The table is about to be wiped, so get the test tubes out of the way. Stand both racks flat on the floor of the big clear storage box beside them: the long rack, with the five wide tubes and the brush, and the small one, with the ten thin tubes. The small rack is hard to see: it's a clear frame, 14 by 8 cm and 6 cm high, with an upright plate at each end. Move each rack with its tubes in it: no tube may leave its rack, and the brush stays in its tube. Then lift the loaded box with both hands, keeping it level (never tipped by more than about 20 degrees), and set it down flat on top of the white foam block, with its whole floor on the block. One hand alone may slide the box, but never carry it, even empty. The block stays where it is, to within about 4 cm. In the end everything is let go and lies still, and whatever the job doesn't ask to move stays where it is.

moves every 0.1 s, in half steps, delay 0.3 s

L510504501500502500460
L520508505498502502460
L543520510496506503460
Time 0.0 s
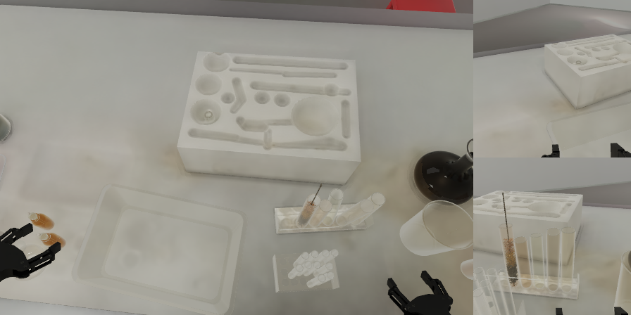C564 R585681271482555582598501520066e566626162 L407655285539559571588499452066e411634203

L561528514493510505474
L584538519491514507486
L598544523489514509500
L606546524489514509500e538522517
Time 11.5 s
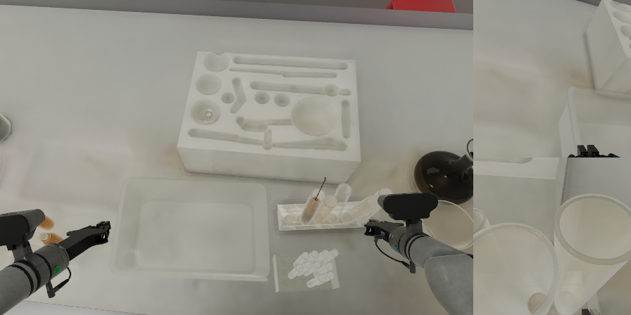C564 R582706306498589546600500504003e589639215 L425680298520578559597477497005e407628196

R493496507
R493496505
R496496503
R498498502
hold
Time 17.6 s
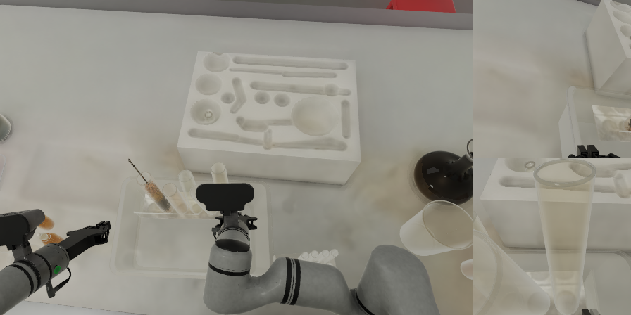C564 R498691305501588547600500497003e548621258 L425680298520578559597477497005e407628196

R497554494e487490506
R498534500
R500522502
R497518496e487488506
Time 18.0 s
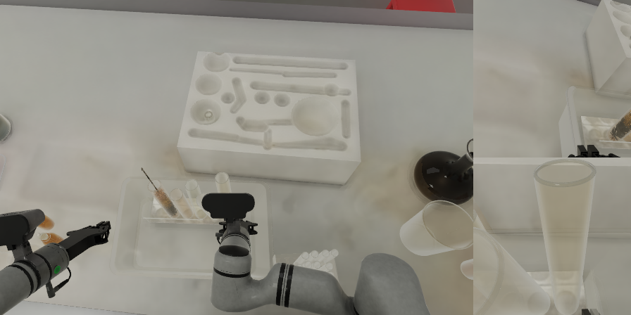C564 R498708306502588547600500497003e548624256 L425680298520578559597477497005e407628196

R497516494e487484510
R498506500
hold
hold
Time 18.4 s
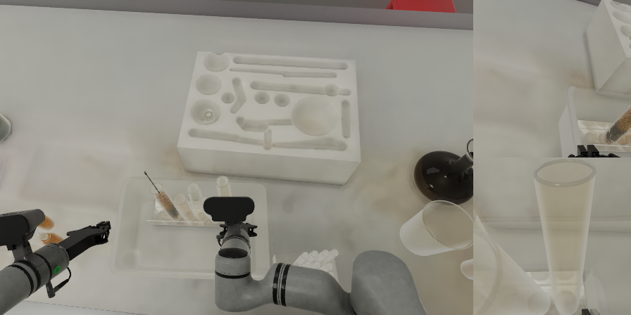C564 R498712306501588547600500497003e547623257 L425680298520578559597477497005e407628196

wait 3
R502500500500502498514
R502500500500502498508
hold
R501502496e499492506
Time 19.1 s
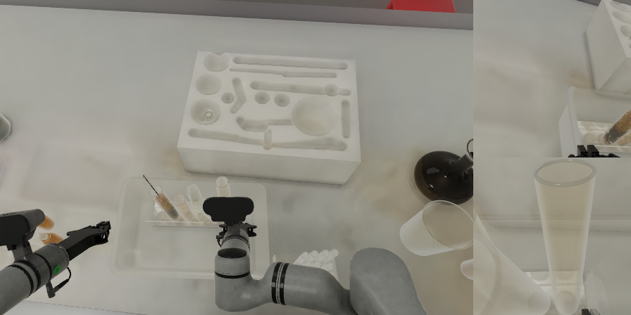C564 R498713307501588547600500497004e546622258 L425680298520578559597477497005e407628196

Re499492506
hold
hold
hold
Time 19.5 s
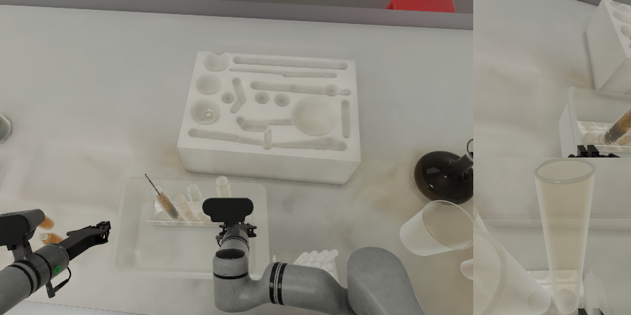C564 R498713306502588547600500497011e545621258 L425680298520578559597477497005e407628196

hold
hold
hold
hold
R501490494
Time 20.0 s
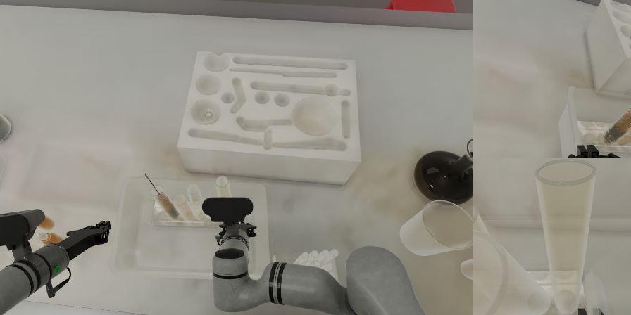C564 R498713306502588547600499497011e545621258 L425680298520578559597477497005e407628196

R499482490
R501464478
R500446470e513470524
R502436468e515462528
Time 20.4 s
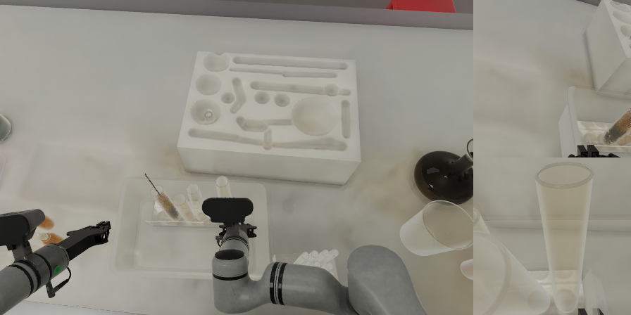C564 R498712306502588547600499497011e546620259 L425680298520578559597477497005e407628196

R508432471500496500500
R529422478498494504500
R552412485497492506500
R585414495495492507500
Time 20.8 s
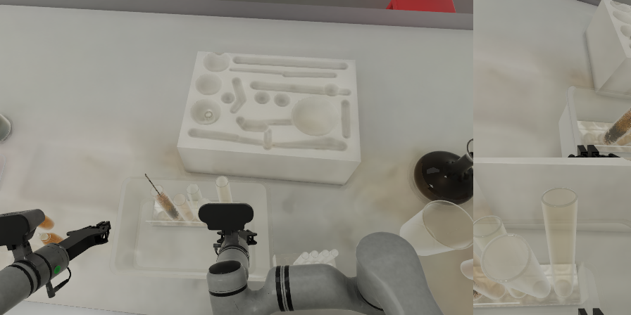C564 R498701299501588547600500497011e549615263 L425680298520578559597477497005e407628196

R600420493493490509500
R620430493493492509500
R622440490493492511500
R630458480493496511500
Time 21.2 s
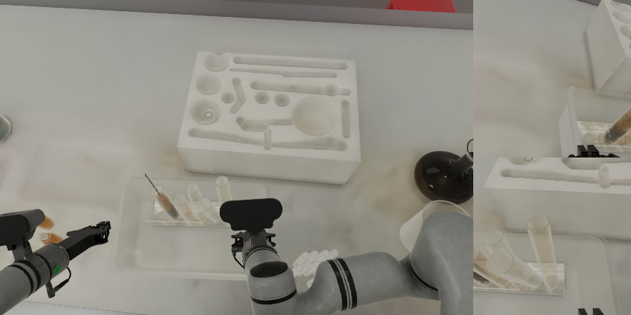C564 R508683294492590543600506506011e567606266 L425680298520578559597477497005e407628196

R633470473490498513500e662464384
R630492458488500513500e642472355
R626508448488504513500
R601530432487506510500
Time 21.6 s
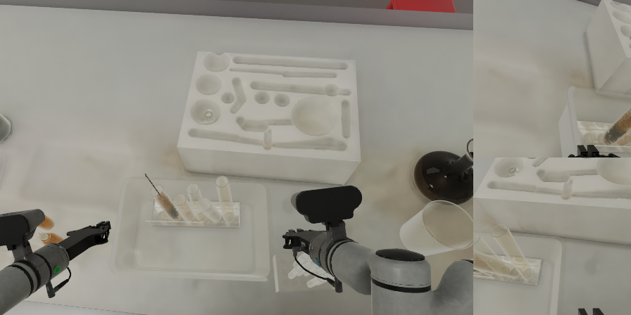C564 R531671290480591537598515515011e599596255 L425680298520578559597477497005e407628196

R584546430489508511500
R551566420488508513500
R535578418489512511500
R508576424491508509500
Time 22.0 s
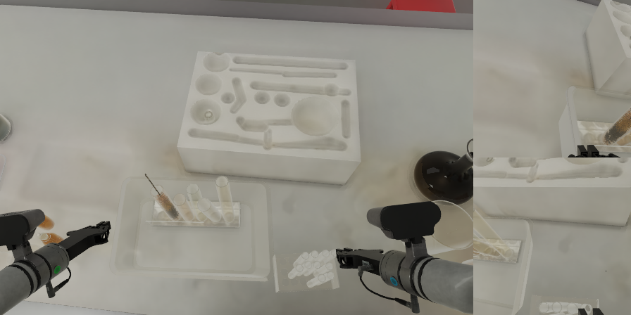C564 R552674279472591530596525515011e620591227 L425680298520578559597477497005e407628196

R492568438493506507500e490558438
R485546460495504505500e487550458
R487530472496504503500
R493514489
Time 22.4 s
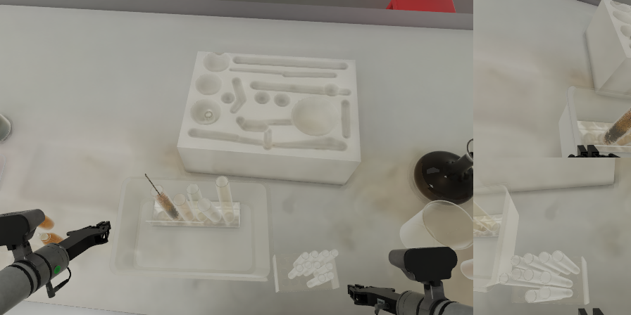C564 R558689264468591526595531508011e622595209 L425680298520578559597477497005e407628196

R497506496
hold
hold
hold
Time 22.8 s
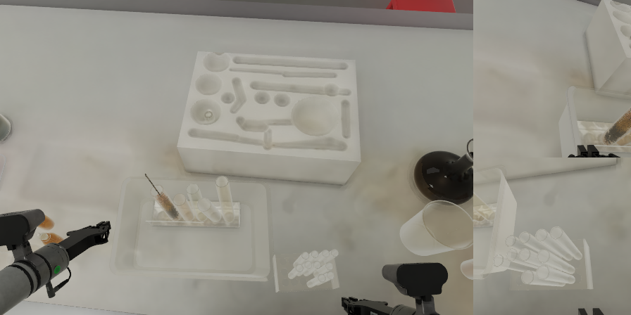C564 R556694260466591524594533506011e621601204 L425680298520578559597477497005e407628196

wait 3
R500504502501500496510
R500508502501500492510
R495518507502498482507
R496528512502498472500
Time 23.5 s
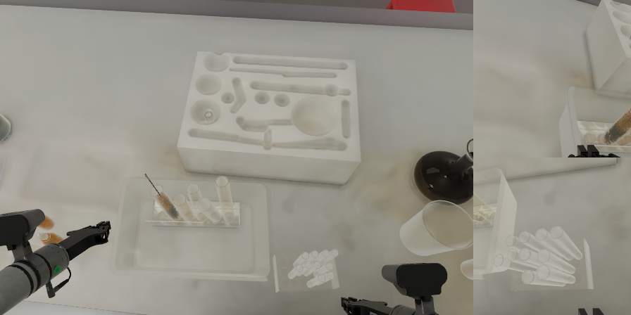C564 R556694260466591524594533506011e620601204 L425680298520578559597477497005e407628196

R490528517504496468500
R488528519504496468500
R485530520503496476500
R487532521504496484500
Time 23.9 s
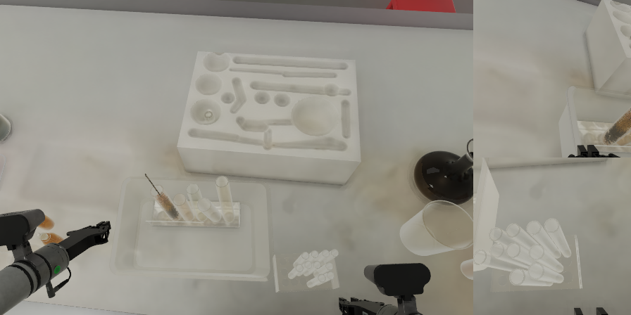C564 R558700260483595524599517504020e616613210 L425680298520578559597477497005e407628196

R491540523503498492500
R492546527
R495534524
R494520517
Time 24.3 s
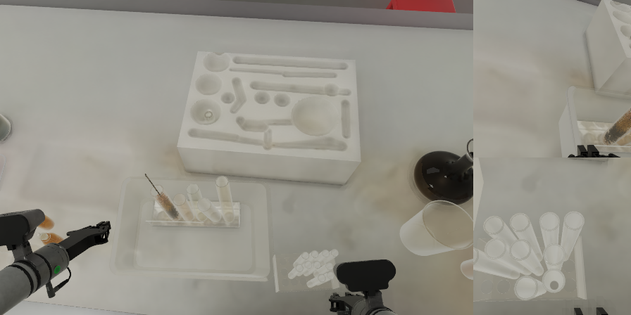C564 R557707263498597526600500506020e606625219 L425680298520578559597477497005e407628196

R494514515
R496512514
R497506508
R496502503
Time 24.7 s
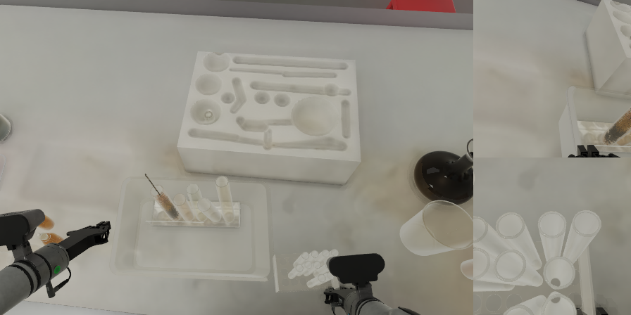C564 R556714267499597526600500506020e604627220 L425680298520578559597477497005e407628196

R496500503
R498498504
R498498502
hold
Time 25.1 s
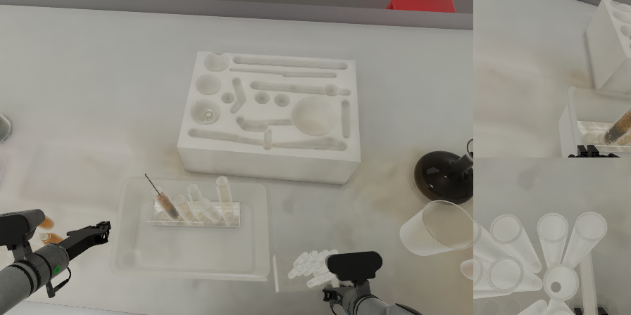C564 R556715268498597526600500506020e603628221 L425680298520578559597477497005e407628196

hold
hold
R500498502500500500479
R500500502500500500479
R500500500500500500490
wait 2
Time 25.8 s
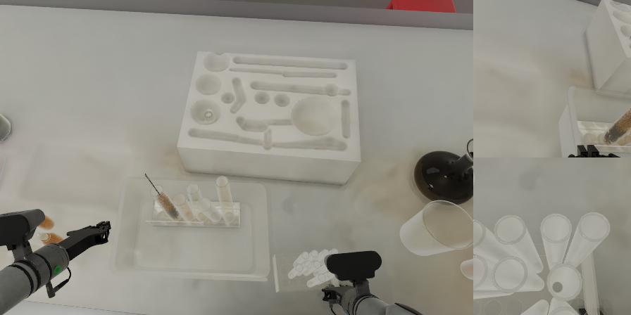C564 R556715268498597526600500506006e603628221 L425680298520578559597477497005e407628196

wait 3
R502494500
R502490500
R505478507
R507468511
R514468516
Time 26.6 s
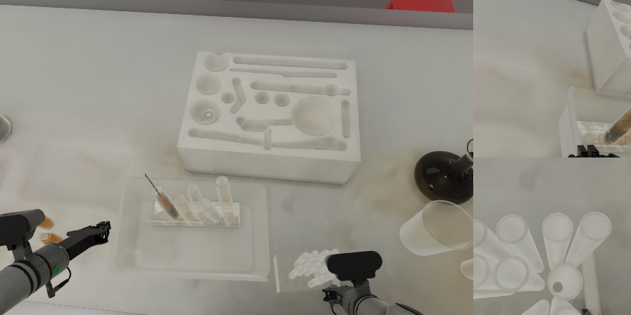C564 R556715268498597526600500506002e603628221 L425680298520578559597477497005e407628196

R520470517
R516478514
R511486509
R502494502
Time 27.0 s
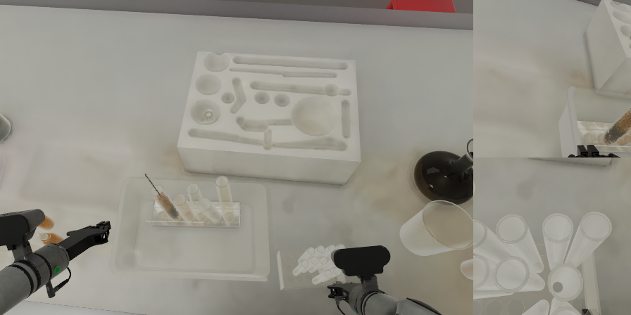C564 R558710269498597526600500506002e605625222 L425680298520578559597477497005e407628196

R499496504
R496496503
R496496503
R496498503
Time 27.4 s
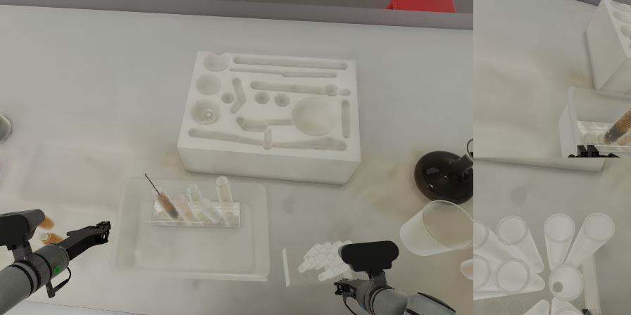C564 R561707271499597526600500506002e608622223 L425680298520578559597477497005e407628196

R498498504
R498498504
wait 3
R502492502
R503486504
R509468509500502500498
R513452512
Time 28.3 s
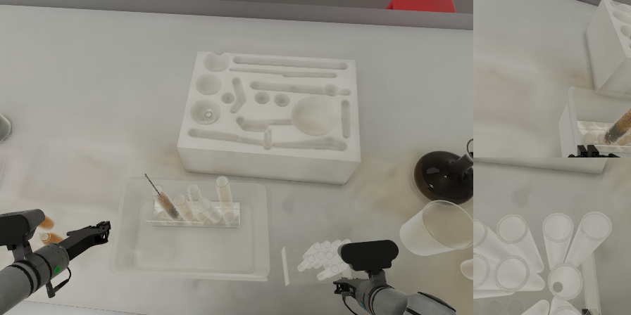C564 R560706271498597526600500506002e608622224 L425680298520578559597477497005e407628196

R510434519
R503424521500502498498
R485428522500504498498e485486553
R472438517e472496559
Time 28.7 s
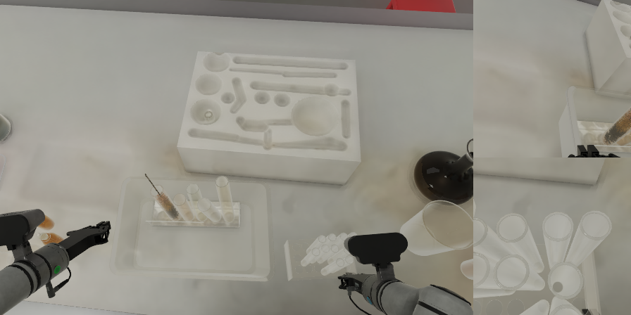C564 R561698273498597526600501505002e609618227 L425680298520578559597477497005e407628196

R442452511500500502498
R428462509500502500498
R406474506
R391482504500500500498
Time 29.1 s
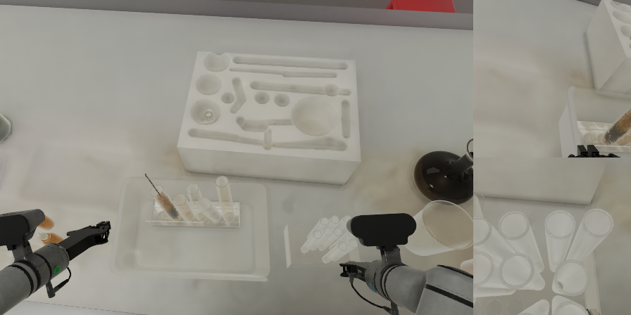C564 R559686277499597526600500502002e607615236 L425680298520578559597477497005e407628196

R379494501
R377502498
R379508497500500500498
R381512497
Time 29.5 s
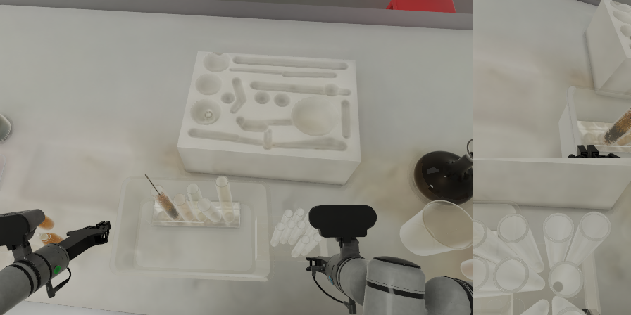C564 R539680279500597526600500498002e588617254 L425680298520578559597477497005e407628196

R388514496e398480525
R394514494500500500498e409470521
R417506499
R434504500
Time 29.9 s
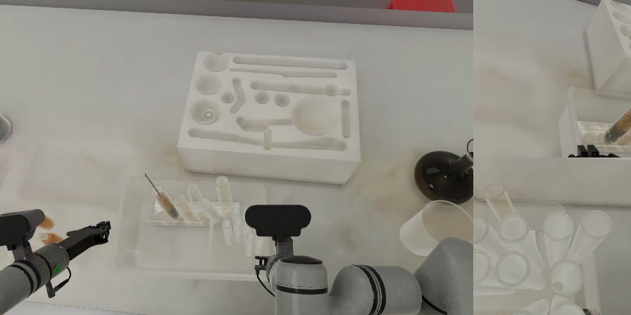C564 R518681279501597526600500497002e566618261 L425680298520578559597477497005e407628196

R458502501
R473500503e478472511
R490500503e493474511
R499498506
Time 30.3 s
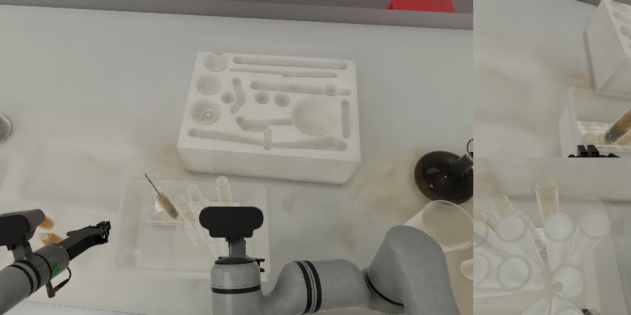C564 R499683279501597525600500497002e550613264 L425680298520578559597477497005e407628196

R503500504
R504500502
R504500502
R504500502
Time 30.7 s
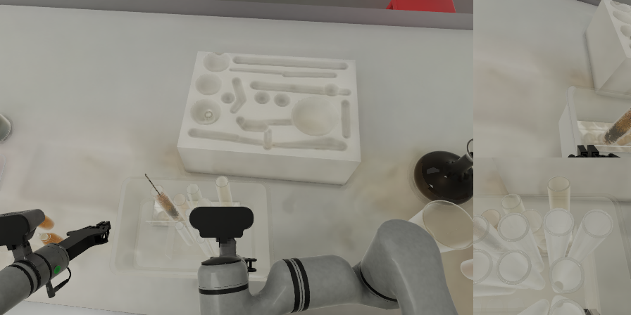C564 R496683279500597525600500497002e547610265 L425680298520578559597477497005e407628196

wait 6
R500508500
R500514502
R500532502
R500546502e506500501
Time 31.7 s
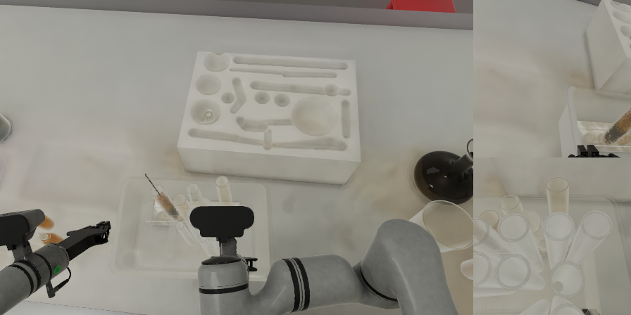C564 R497683279501597526600500497002e548610265 L425680298520578559597477497005e407628196

R499564504e504504499
R499570510500502500498
R499576508
R496578501
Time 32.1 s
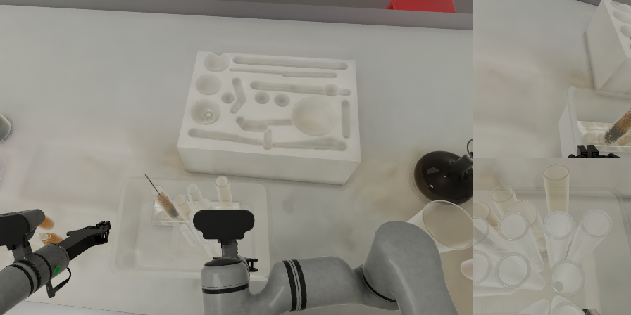C564 R497691280501597526600500497002e548612264 L425680298520578559597477497005e407628196

R496566499
R496554499e493504495
R496536498e492494503
R496520499
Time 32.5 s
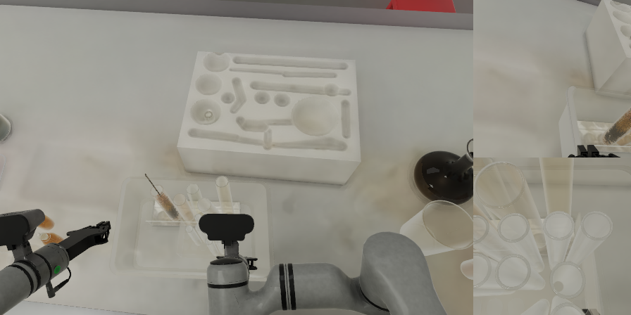C564 R498706283502596526600499496002e548616262 L425680298520578559597477497005e407628196

R496514499
R497514496
R497510496
R499504496e497490506
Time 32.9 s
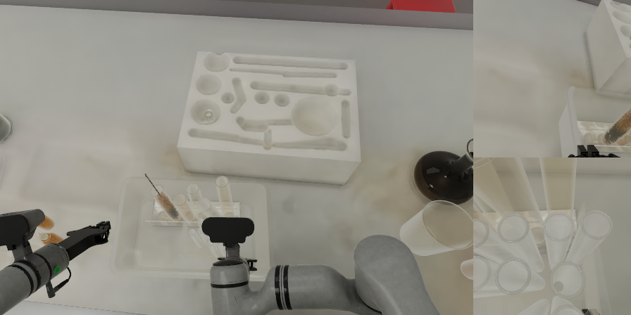C564 R498713283502596526600499495002e547617261 L425680298520578559597477497005e407628196

R501504494e497490506
R501502494
R501502494
R501502494
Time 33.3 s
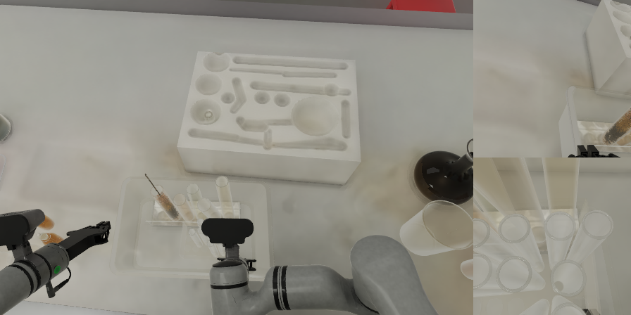C564 R497714283501596527600500496002e546616261 L425680298520578559597477497005e407628196

R501502494
R501502494
R501502496
R501502496
R501502496
R501502496
R501502496
R501502496498500500514
R501502496498500500512
R500502498500500500509
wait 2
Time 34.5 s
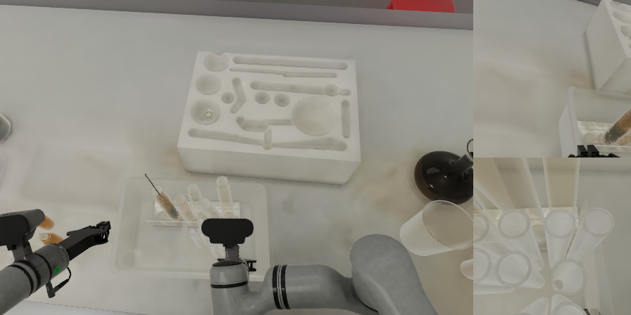C564 R497714283501597526600500496004e546616262 L425680298520578559597477497005e407628196

hold
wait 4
R498490498500500500523 L500500500500500500532
R499480494500500500523 L500500500500500500532
R501458492502500500514 L500500500500500500521
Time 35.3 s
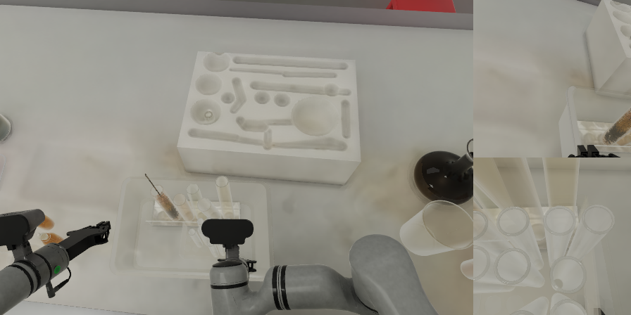C564 R498715283502597526600499496013e546616262 L425680298520578559597477497005e407628196

R503442490 L500500500500500500505
R505436493e505456525
R506436497e505452525
R520428517510500503500
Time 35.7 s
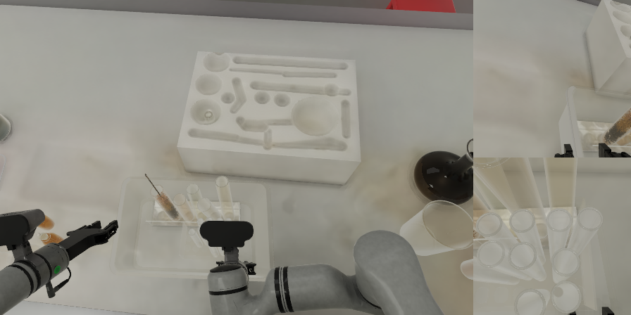C564 R497709280501597526600500496036e547613263 L425680298520578559597477497037e407628196

R532420530517502508500
R548426553525502513500
R554434563528502516500
R564454569530504516500
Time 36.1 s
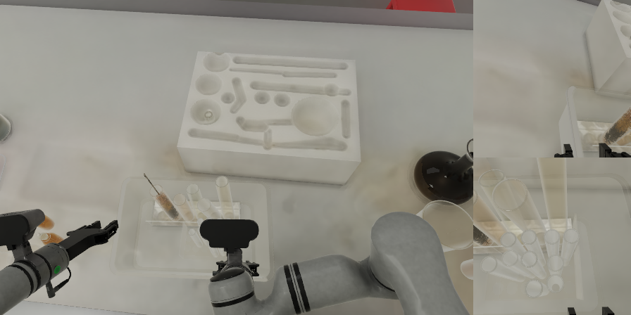C564 R499695280498596529600503496036e551606267 L425680298520578559597477497037e407628196

R564470569532506516500
R557490558528506516500
R548500549525504513500e581534464
R534504533517502508500e561534467
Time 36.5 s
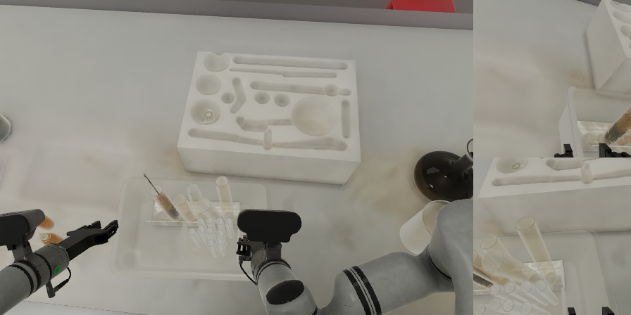C564 R509683291488587548599516497036e568602269 L425680298520578559597477497037e407628196

R524506517509502505500
R511502507
R507500505
hold
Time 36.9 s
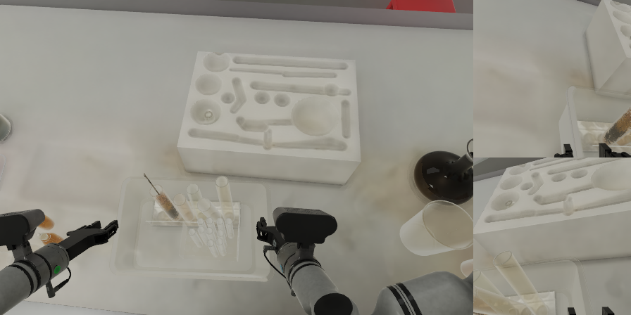C564 R517683300482577561597525498036e581607263 L425680298520578559597477497037e407628196

hold
hold
R501506504 L504508502501500504500
R499510504 L507514507503500508500
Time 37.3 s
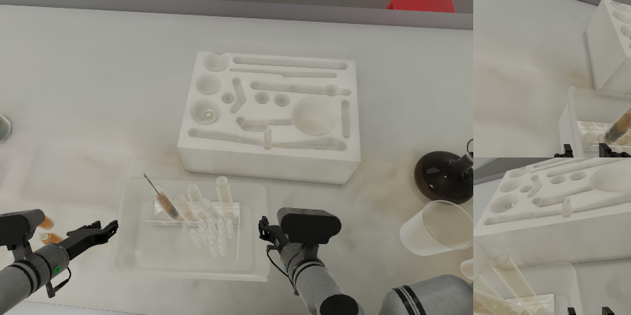C564 R518683300481576562597526498036e583608262 L425680298520578559597477497037e407628196

R493524505 L514528514504498513500
R489536509 L518538520506498517500
R489538509e498538482 L521540527506498513500
R487534506e501538478 L516538530505498511500
R490526503 L509530525
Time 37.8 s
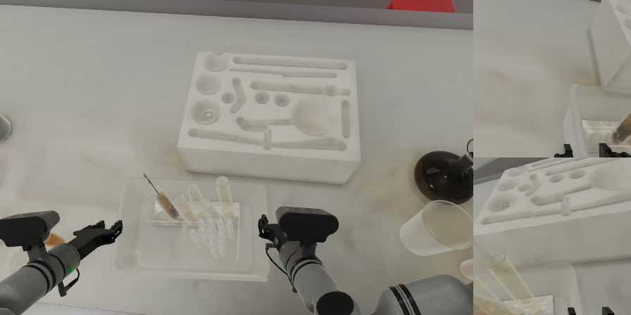C564 R517686302482576562597525498036e583609262 L426685299513578561599486498037e412632197

R492516501 L507518521
R496508499 L503510510
R498504498 L504502502
hold
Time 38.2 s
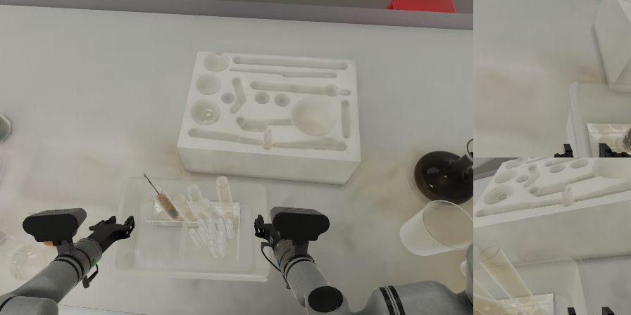C564 R516692304481576562597525498036e582615259 L429691304507578562600492498037e419637199

hold
hold
R500502500500500500464 L500500500500500500463
R500500500500500500464 L500500500500500500463
R500500500500500500477 L500500500500500500477
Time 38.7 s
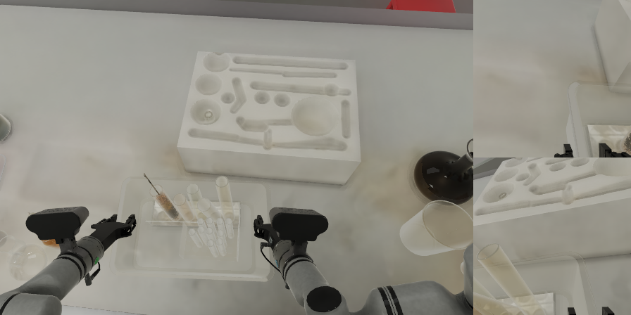C564 R515693304481576562597525498036e581615259 L429693305507578563600492498037e420638200

hold
hold
hold
R504494502 L498494502
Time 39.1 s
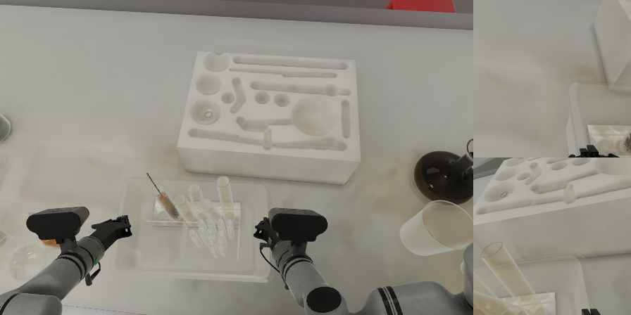C564 R515693303481576562597526498003e581615259 L429693305508578563600492498004e420638200

R502486502 L498486502
R503472504 L500470502
R503458508 L499456506
R505462511 L499462508
R505474509e508494501 L501474506
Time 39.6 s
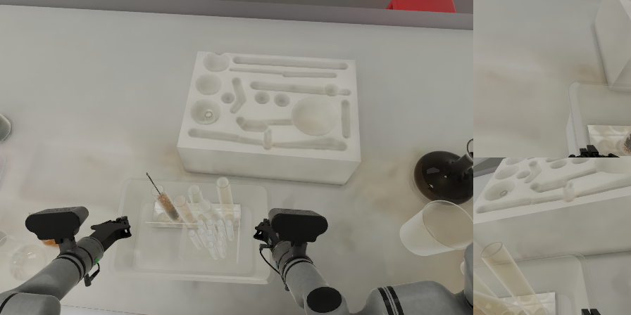C564 R515692302481577561597526498003e581615259 L429691304507578562600492498004e419638200

R505484509e506500497 L499486506
R503492506 L499492506
R503496506 L499494504
R503494506 L499494504
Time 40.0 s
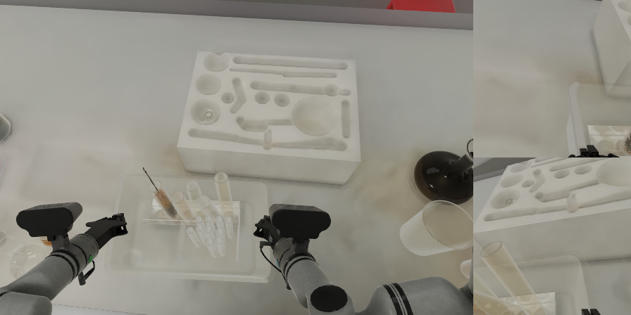C564 R515686303481577561597525498003e582612260 L429686304507578562600492498004e417637202

R503494506 L499494504
R503494506 L499494504
R503496506 L499496504
R503496506 L499498504
R503498504
hold
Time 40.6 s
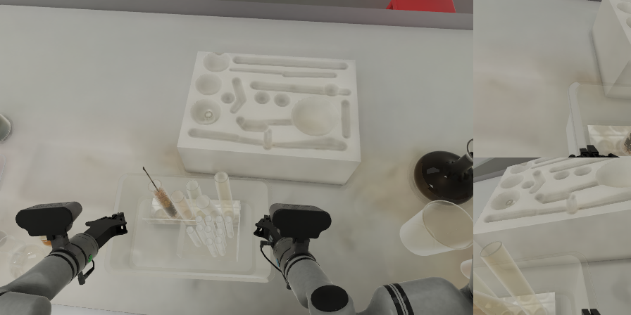C564 R515686303481577561597526498003e582613260 L429686305508578562600492498004e417637202

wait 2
R502494500 L500496502
R502488500 L501490504500502500497
R502474500500504500497 L503476510500504500497
R504464501500506500497 L504464517500506500497
